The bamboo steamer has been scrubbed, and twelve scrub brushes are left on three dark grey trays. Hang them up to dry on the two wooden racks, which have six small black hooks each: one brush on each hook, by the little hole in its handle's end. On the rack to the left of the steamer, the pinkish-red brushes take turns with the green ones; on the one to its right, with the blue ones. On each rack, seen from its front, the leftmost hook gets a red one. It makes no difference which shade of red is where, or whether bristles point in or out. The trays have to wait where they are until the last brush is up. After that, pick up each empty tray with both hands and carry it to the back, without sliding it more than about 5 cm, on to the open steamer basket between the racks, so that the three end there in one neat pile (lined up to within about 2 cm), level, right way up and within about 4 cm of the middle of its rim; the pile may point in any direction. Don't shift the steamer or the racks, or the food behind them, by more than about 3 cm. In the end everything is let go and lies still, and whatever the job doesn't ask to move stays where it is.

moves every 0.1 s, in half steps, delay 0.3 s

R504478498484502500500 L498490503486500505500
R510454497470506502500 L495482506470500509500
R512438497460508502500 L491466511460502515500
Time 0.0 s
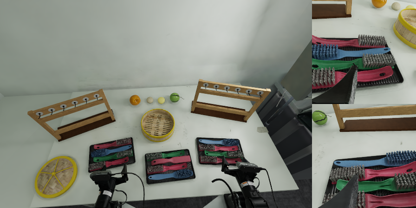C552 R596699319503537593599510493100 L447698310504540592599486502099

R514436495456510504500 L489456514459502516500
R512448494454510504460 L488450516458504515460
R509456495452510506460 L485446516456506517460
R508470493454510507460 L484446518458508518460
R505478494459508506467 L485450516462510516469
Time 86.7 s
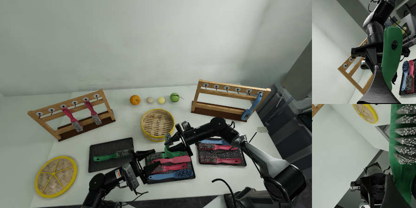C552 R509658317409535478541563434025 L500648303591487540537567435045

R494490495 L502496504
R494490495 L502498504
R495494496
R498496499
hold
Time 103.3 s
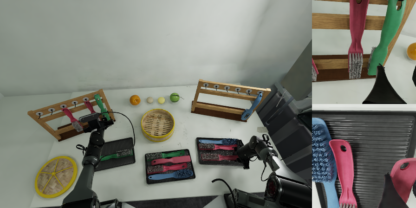C552 R607715324497599511499511401028 L423674364480544588596490528042

R511448531532482482490 L499552446471498485500
R514436541537478476490 L496560441468496483500
R516432548538476474490 L496564441464496482500
R517428554538474471490 L496560446465494483500
R519424560538474471490 L495558448464494484500
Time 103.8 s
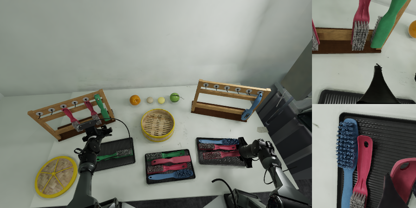C552 R609706330505595532512531406028 L423683353486560579594483530045

R521418567537474468490 L496538466482462458500
R521414570539474467490 L498522483499432433500
R515434552527480475490 L499508494506438444500
R515434552525480474490 L498504499508432438500
R516430558526480470490 L498504499510422429500
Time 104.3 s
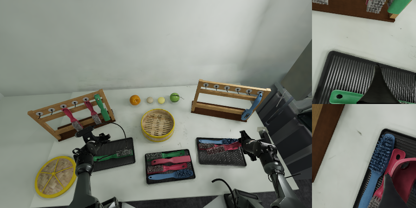C552 R612694340514583554534547418028 L422692344490575565582469548045

R515442550523484474490 L500504500509436443500
R515440555524482473490 L500504500509428436500
R516436564523478470490 L500504500511420427500
R513446551520482475490 L500504500509436443500
R514442557521484470490 L497524485491460465500
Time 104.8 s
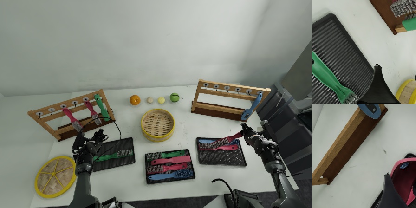C552 R615685349519572567551551430028 L422692344490576565531441574045

R518438562522482469490 L495542471475482480500
R520432572524480460490 L492554461463490486500
R521430574524476456490 L492558458459492488500
R519434573524478456490 L491556460457492490500
R519436570524478453490 L491554460456492491500
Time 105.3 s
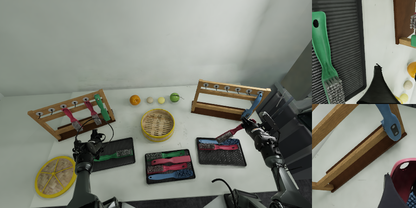C552 R618676360523559577570545444028 L422697341492582556490443582045

R518442565523480454490 L491552463455492493500
R517446559520480455490 L493550464457494494500
R511456541514486465490 L495536474468496498500
R509462535513488467490 L497532478473498499500
R508466532513488470490 L498530480473498499500
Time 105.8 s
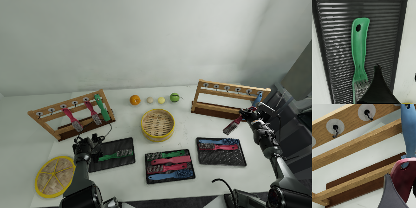C552 R622668373525543587588528461028 L419707333495596529483471594045

R508468532513488470490 L499532482473498499500
R506470525512492479490 L501524486480498500500
R504472518510494480490 L500520487482500501500
R503472515510494480490 L500518490482500501500
R503474515510494480490 L500520490479502501500
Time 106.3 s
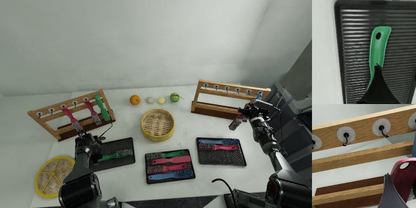C552 R623666378524534591594514470028 L419712330495599513481486597045

R505478514510494480490 L501522488479500501500
R503482512509494479490 L501522488480500502500
R503484510508494483490 L501518488484500500500
R502486507507496491490 L502512491490500500500
R502486504505498497490 L502506494
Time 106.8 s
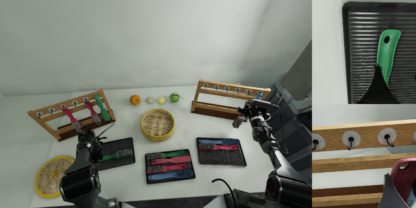C552 R623664380524528593597502474028 L418715330495600502481497598045

R500488503 L502504494
R500488503 L502504494
R500488503 L502504494
R500488503 L502504494
R500488503 L501502496
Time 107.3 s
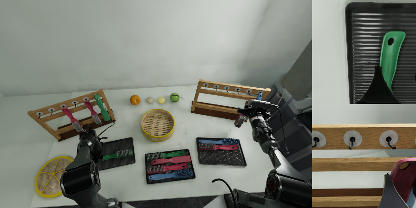C552 R624664381524526594597499476028 L418716329495600499481500598045

R500490503
R500492503
R500494503
R502496501
hold
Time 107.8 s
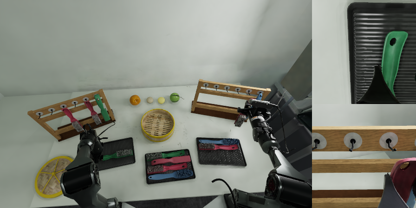C552 R624663381523525594597499476028 L418717329495600498481501598045

hold
hold
hold
R498500506
R499500512
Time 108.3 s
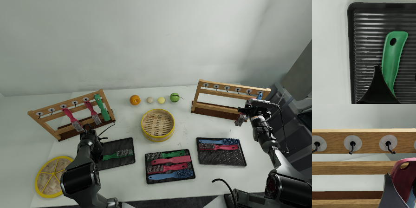C552 R624663381523524594597499476028 L418717329495600498481501598045

R497500513
R499500514
R499502514
R499502514
R498504516
R498506516
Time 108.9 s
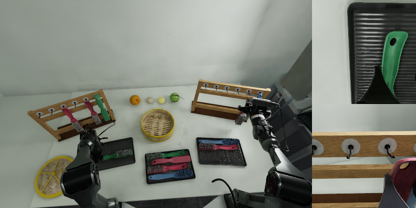C552 R625662383524524594597499475028 L418717329495600498481501598045

R497506513
R495504506
R495502503
R493500502
R493500502
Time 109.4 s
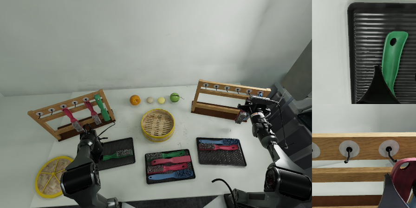C552 R626663386524525594597499475028 L418717329495600498481501598045

R493500502
R496500502
hold
hold
hold
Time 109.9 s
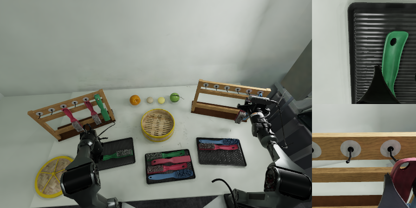C552 R625663386524525594597499476028 L418717329495600497481501598045

R499500502 L500508500502502501500
R496500502 L500512500503502502500
R496500502 L500514503
L498514509508500503500
L497514510510500503500
R502500507 L497514510510500503500
R503500512 L497512510509500502500
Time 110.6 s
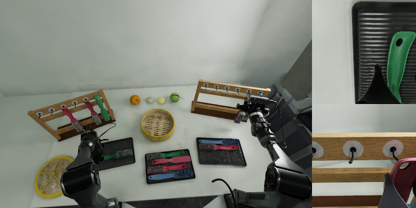C552 R624663387524525594597499476028 L419719327494600497482502598045

R503502512 L496508512509500502500
R504506511 L497510510508500503500
R504508511 L495514509509498502500
R503506510 L495512509509498502500
R503508510 L496512512
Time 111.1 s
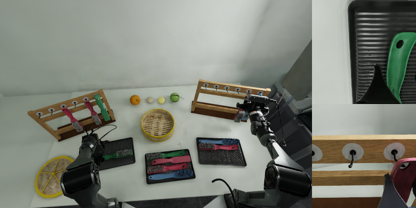C552 R625663389524525594597499476028 L419721328493600501482498598045

R504510511 L493512515502500501500
R503508510 L495510513
R501506508 L495510513500498500500
R501506508 L495508513500498500500
R502506507 L496508515
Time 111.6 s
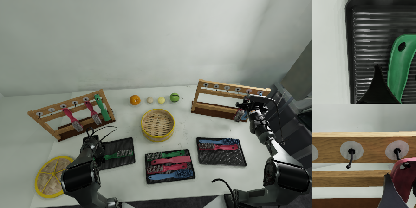C552 R625666391524525594597499476028 L419725328493600501482498598045

R502504504 L495510513500500500500
L496512515
L496508515500500500500
L496504512
L497498510
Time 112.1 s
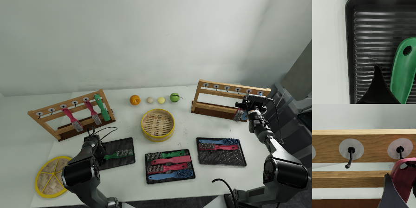C552 R625666392524525594597499476028 L419728328494600497481502598045

L497496510504500501466
L497496510504500501466
L497496510504500501481
L497496510504500501483
L497496510504500501483
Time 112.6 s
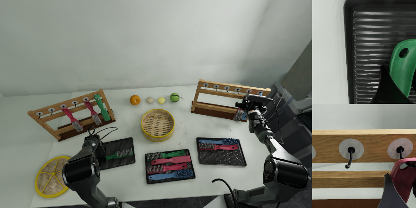C552 R625666392524525594597499476028 L419729328495600496481503598029

L497496510504500501483
L497496508
L498496506
L498498506
L498498503
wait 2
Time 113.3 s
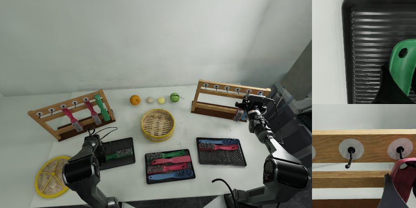C552 R625666392524525594597499476028 L419728328494600497481502598029

hold
R502500501500500500514 L500490500
R500500500500500500512 L500482500
R497500490500500500508 L500462500
R495504481 L501448496
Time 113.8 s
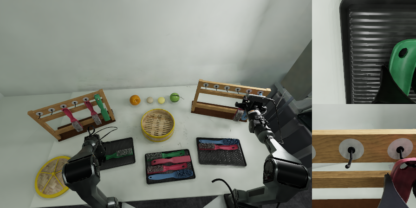C552 R625666392524525594597499476031 L419728329494600497481501598029

R490504457 L501446496506508502490
R485502435 L501450496515516507490
R472510425491496493500 L500460500521520509490
R461518424483492486500 L499468502521520509490
R460526428478490483500 L498474503520518510490
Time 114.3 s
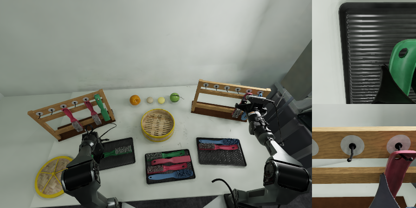C552 R624666387524525594597499476039 L418719330492600504485495599029

R449542435472484481500 L495472506521518512490
R443554443468480480500 L494470508523520513490
R452548457472484483500 L495476506517516511490
R450552461469480481478 L493474509519518512490
R445556460468478480478 L491468511520520516490
